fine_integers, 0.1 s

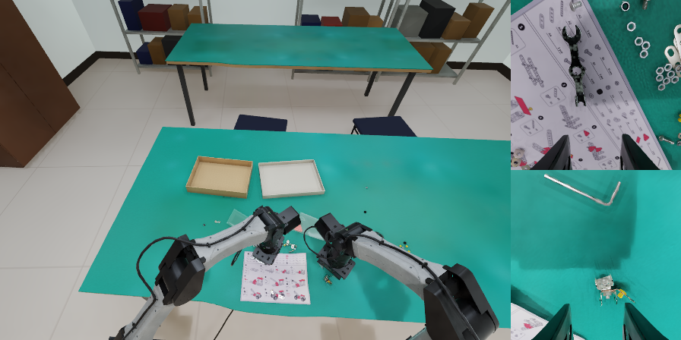R 255 -209 56, 2 1 -100, -65 -76 -2, 35. L 288 -6 66, 4 -4 -100, 88 -46 5, 33. Camera -46 25 883, 66 3 -75, 5 -100 0
25528,-20912,5626,-29363,10836,-205,3463,28762,-559,6577,26460,15981,170,3343

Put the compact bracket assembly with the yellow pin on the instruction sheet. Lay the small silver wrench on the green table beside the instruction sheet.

24894,-21096,5102,-29617,10957,204,3356,27878,134,5208,26884,16406,-81,3218
